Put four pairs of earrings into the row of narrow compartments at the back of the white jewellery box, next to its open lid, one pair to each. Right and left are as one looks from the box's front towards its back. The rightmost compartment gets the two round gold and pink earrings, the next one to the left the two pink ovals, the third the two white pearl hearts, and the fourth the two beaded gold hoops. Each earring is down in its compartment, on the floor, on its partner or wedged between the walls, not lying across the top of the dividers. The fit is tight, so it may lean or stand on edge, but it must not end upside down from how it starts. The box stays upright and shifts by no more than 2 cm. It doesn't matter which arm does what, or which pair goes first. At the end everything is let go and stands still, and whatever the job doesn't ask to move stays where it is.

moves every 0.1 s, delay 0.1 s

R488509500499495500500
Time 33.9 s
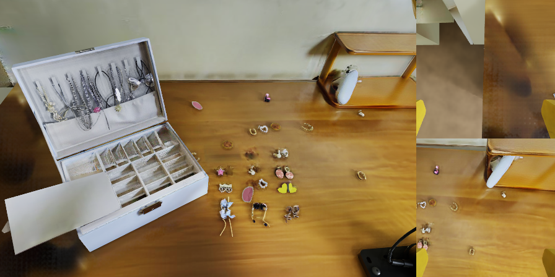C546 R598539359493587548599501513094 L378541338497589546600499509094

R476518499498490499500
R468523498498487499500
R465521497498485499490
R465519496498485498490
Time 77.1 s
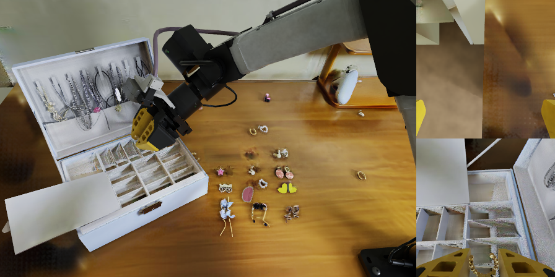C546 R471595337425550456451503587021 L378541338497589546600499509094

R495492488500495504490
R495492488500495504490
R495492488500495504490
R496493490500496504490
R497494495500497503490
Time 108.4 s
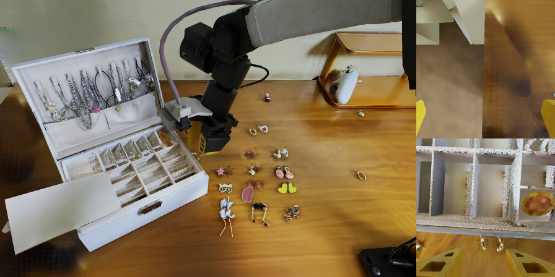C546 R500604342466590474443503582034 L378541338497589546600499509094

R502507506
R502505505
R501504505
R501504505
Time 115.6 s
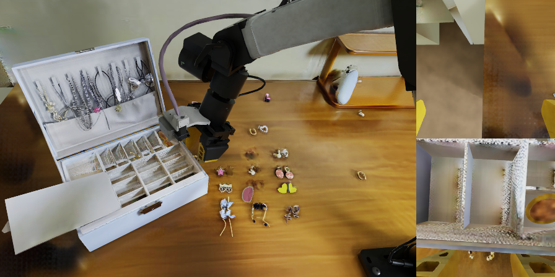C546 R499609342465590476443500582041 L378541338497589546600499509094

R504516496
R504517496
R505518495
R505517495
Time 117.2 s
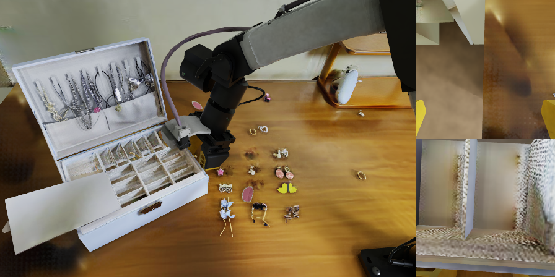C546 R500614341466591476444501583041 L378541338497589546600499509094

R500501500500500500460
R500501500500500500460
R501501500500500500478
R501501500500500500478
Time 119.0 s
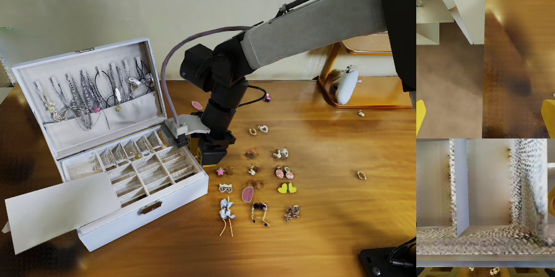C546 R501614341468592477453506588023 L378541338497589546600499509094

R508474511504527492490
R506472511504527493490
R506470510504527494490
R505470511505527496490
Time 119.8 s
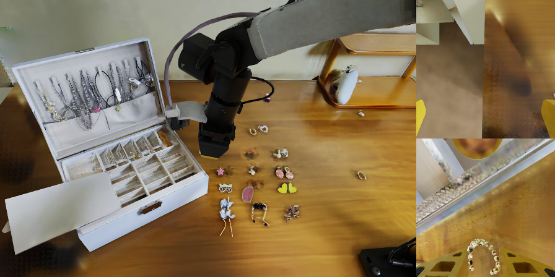C546 R506609345479598494504507600023 L378541338497589546600499509094

R507473511506529498490
R508474511507529499490
R508474511507529500490
R509475511508529500490
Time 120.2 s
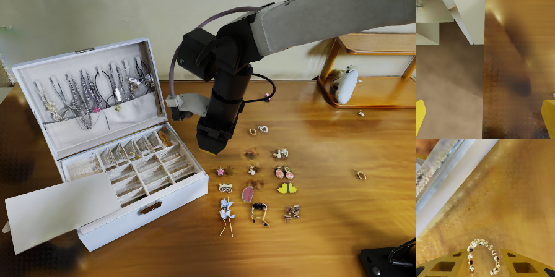C546 R508607347483599501531504595023 L378541338497589546600499509094

R509476512508528501490
R509478512508528501490
R508478513509528502490
R507480514510529503490
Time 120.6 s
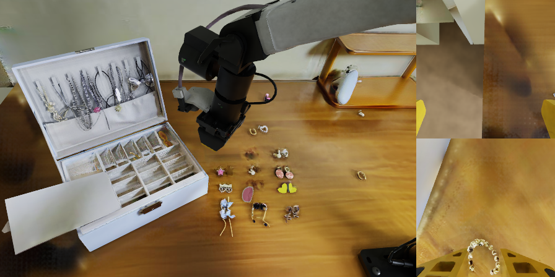C546 R511606349488599509555499583023 L378541338497589546600499509094

R507481514510529504490
R507483514511529505490
R507484514511528506490
R506485513511528506490
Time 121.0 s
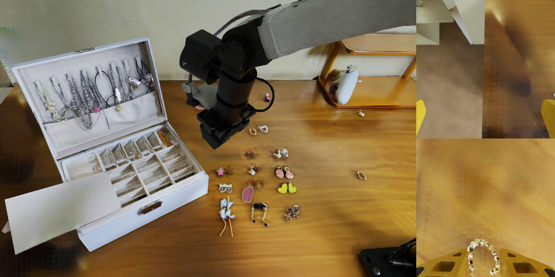C546 R513607351492598518576494565023 L378541338497589546600499509094

R506486513511528506490
R505488513512528507490
R505489513512528508490
R505491512512528508490
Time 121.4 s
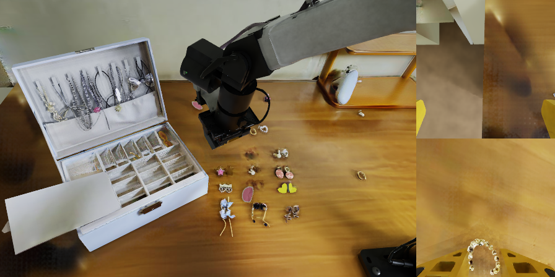C546 R515610353495596527590492543023 L378541338497589546600499509094

R504491511513528508490
R503492510511522507490
R502493509509516506490
R502494510508512505490
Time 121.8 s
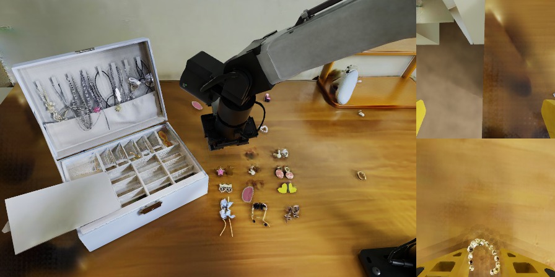C546 R516613354498594535598495521023 L378541338497589546600499509094

R502494508507509503490
R502496507506507502490
R502498506505506502490
R503501505504506501490
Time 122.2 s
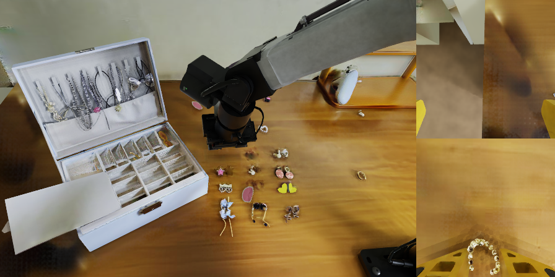C546 R515614355497592539599498512023 L378541338497589546600499509094

R504501504503504500490
R504500503502503499490
R505500502
R504500502
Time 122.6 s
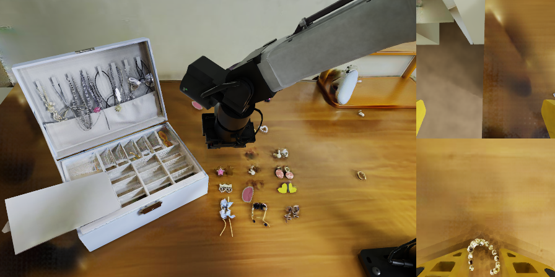C546 R515614356497591541600500509023 L378541338497589546600499509094

R504500502
R505500502
R504500502
R504500502
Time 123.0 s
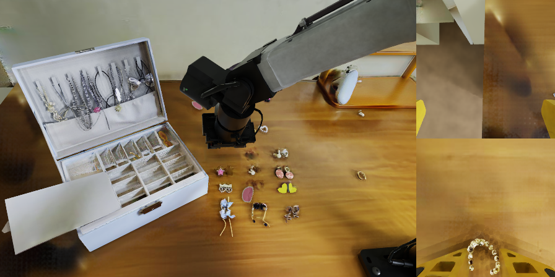C546 R515614356497591542600499508023 L378541338497589546600499509094

R503500501
R502500501
hold
R501500500500500500519
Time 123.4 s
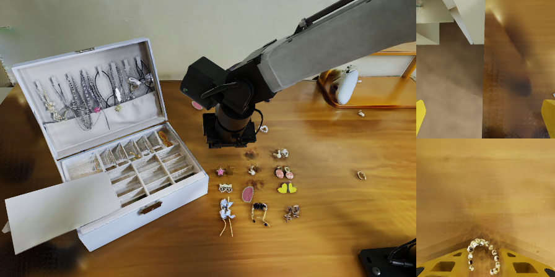C546 R516614357498591542600498508023 L378541338497589546600499509094

R501500500500500500519
R501500500500500500516
hold
hold
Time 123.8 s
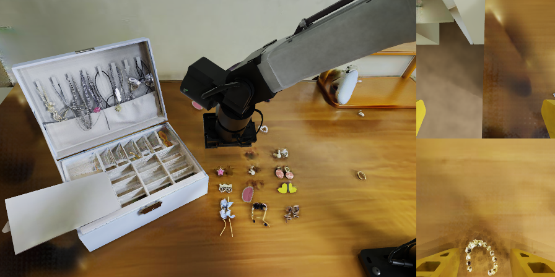C546 R516614357499590543600497508040 L378541338497589546600499509094

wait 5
R499496499497496498500
R499492499495491495500
R497490499492486493500
R492489502491481493500
R489488507491479494500
R488486509491478494500
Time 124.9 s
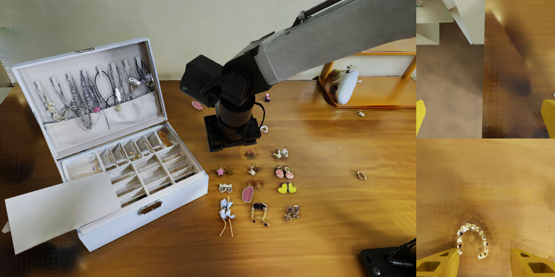C546 R519613354504594533597489520041 L378541338497589546600499509094

R487485509491477496500
R485485510491477497500
R486485510490477498500
R486486510490476498500
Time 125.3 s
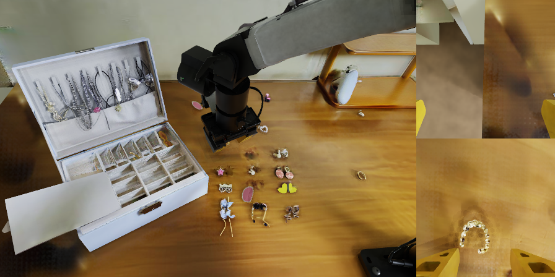C546 R519612354508598520590484541041 L378541338497589546600499509094

R486487511490476499500
R485488511489476500500
R485491511489476502500
R485494511488476503500
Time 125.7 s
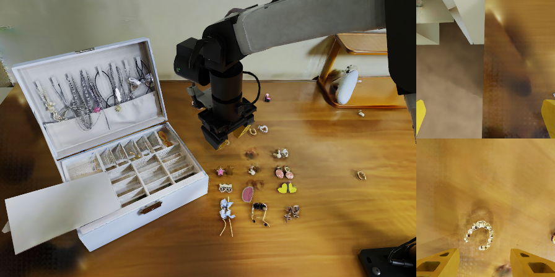C546 R518611355512599507578486561041 L378541338497589546600499509094

R487496509488476503500
R488498508488476504500
R488500507492482505500
R488501508497489506500
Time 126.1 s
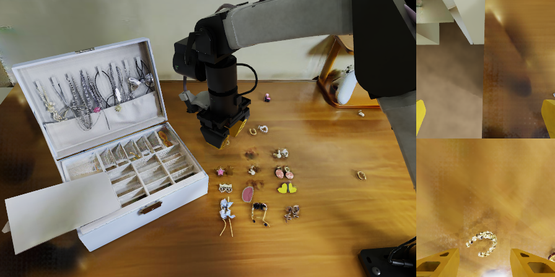C546 R517612355514599495564495577041 L378541338497589546600499509094

R490500507500494505500
R491500508501496505500
R492500508501497504500
R493502507501498504500
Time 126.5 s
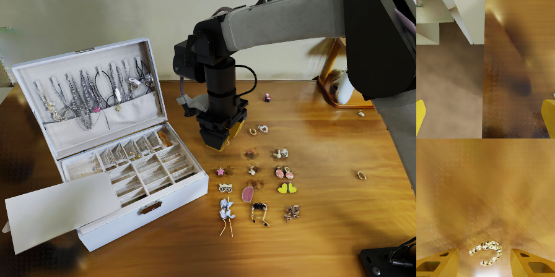C546 R516613355513599493559498581041 L378541338497589546600499509094

R494505507501499503500
R495503506501499503500
R497502505
R497502504
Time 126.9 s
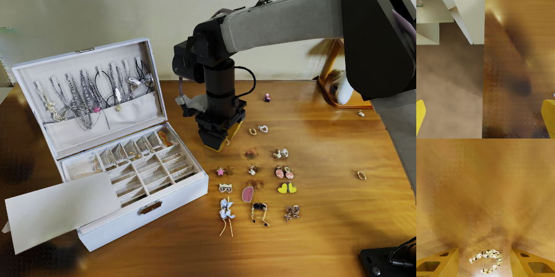C546 R515614356511599493559499581041 L378541338497589546600499509094

R497502504
R497502504
R497502504
R497502504
R498502504
R498502504
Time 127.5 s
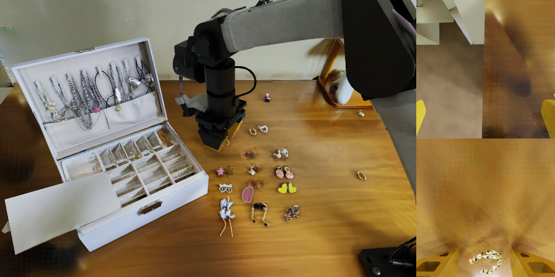C546 R515614356511599493558500581041 L378541338497589546600499509094

R498501503
R498501503501500500460
R498501503501500500460
R499501502501500500477
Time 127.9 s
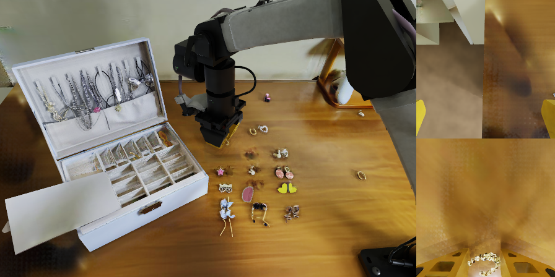C546 R515614356510599493558500581023 L378541338497589546600499509094

R499501502501500500477
R499501502501500500477
R499501502
R499501502
R499501501
R499501501
R499501501
R499501501
R499501501
R499501501
R495487500500498505490
R492473498500496510490
R485464496500493517490
R479455493501491523490
R474450491502489526490
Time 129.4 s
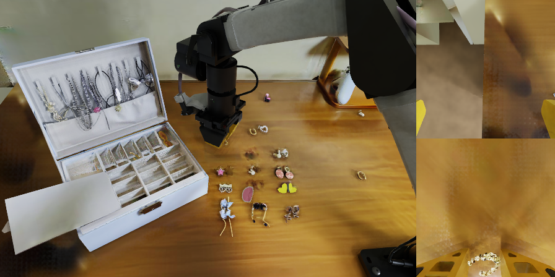C546 R513613356503600492555505583024 L378541338497589546600499509094

R473449490502487527490
R474455488502486526490
R476460486502485525490
R476462485502485525490
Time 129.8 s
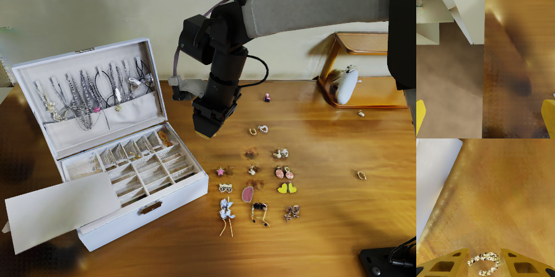C546 R505605354480598493543515589024 L378541338497589546600499509094

R476461484503484525490
R475461484504484525490
R475461483504483525490
R475462482505483525490
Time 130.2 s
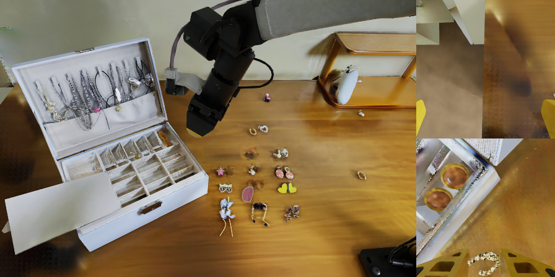C546 R498601352460591492527520594024 L378541338497589546600499509094

R476463482505482524490
R476464481505482524490
R475464481506481524490
R474464478506481523490
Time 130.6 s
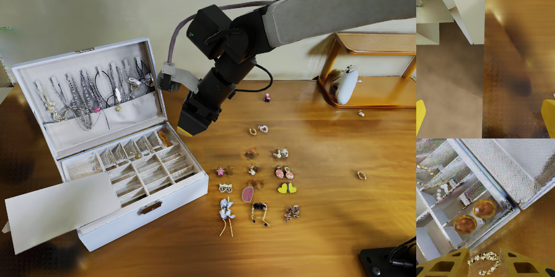C546 R491598351442581489509519598024 L378541338497589546600499509094

R473464477507480523490
R470464475508479523490
R470467473508479522490
R469473472506480520490
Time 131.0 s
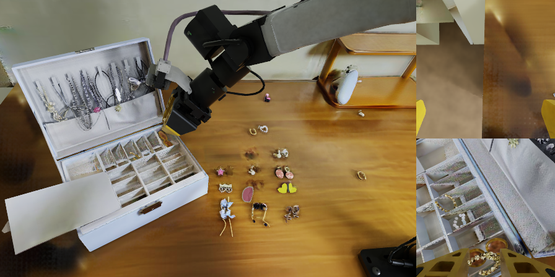C546 R482594348428568485490511599024 L378541338497589546600499509094

R471480472504482516490
R476488475502484511490
R479494480501488507490
R479490486501491506490
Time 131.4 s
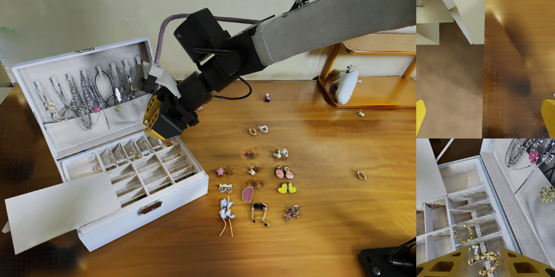C546 R475592343423560477474504597024 L378541338497589546600499509094

R478485489502493506490
R480483490502494506490
R485485491501495506490
R488488492501496505490
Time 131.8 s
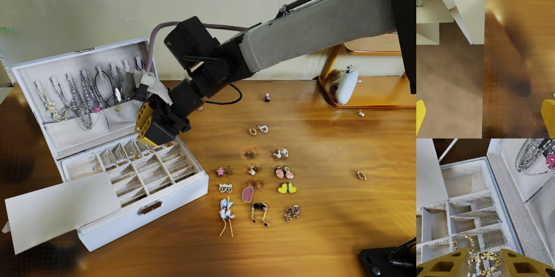C546 R472594341423559474470504595024 L378541338497589546600499509094

R490490492501496505490
R491492491501497504490
R492491490500497503490
R494492489500497502490
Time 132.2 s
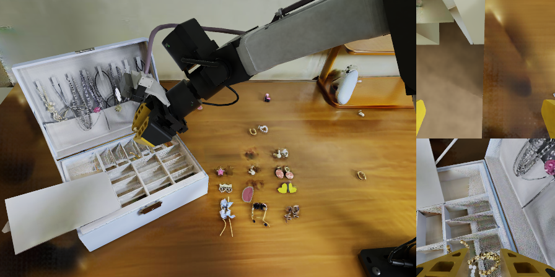C546 R470595341422557474470501595024 L378541338497589546600499509094

R495492490499497502490
R496492491499497502490
R496492491499497502490
R496492491499497502490
R496492492499497502490
R497492495
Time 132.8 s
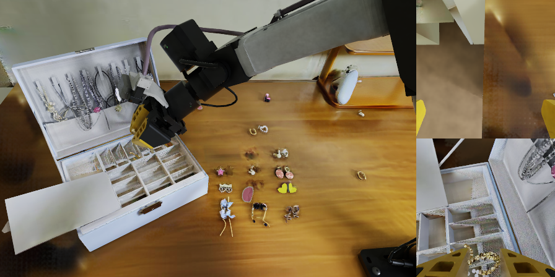C546 R469594340422557473468502595024 L378541338497589546600499509094

R498493498
R498494500
R498494501
R498494501
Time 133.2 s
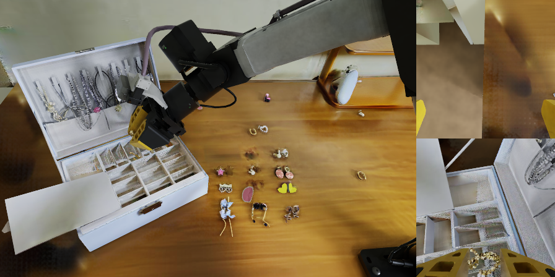C546 R469594339422556471467502594024 L378541338497589546600499509094

R499495501
R499496501
R500497500
R500497501
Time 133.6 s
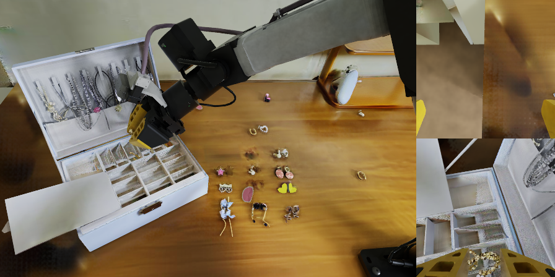C546 R469593339422556471467502594024 L378541338497589546600499509094

R500498500
R500498500
hold
hold
R500498500
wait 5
R496501501
R493503500
R491504501
R493509502
R496515503
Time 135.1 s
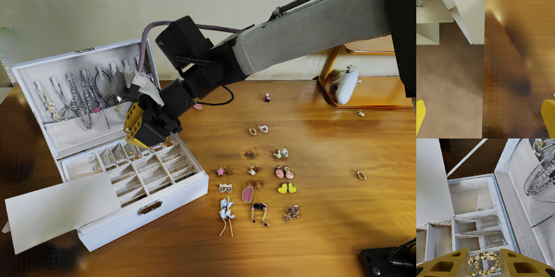C546 R467592338421555471466500594024 L378541338497589546600499509094

R498520503
R500524502499502497490
R501528502498502496490
R502530501497502495490
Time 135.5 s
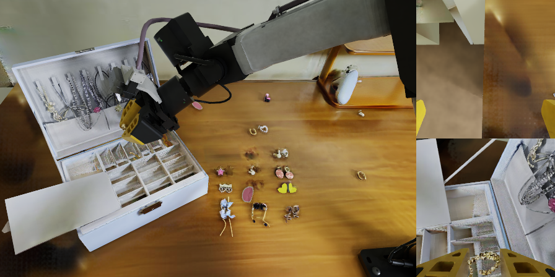C546 R466590339420552472465497594024 L378541338497589546600499509094

R504531500497502494490
R504530500497502494490
R504528499497502494490
R504528499497502494490
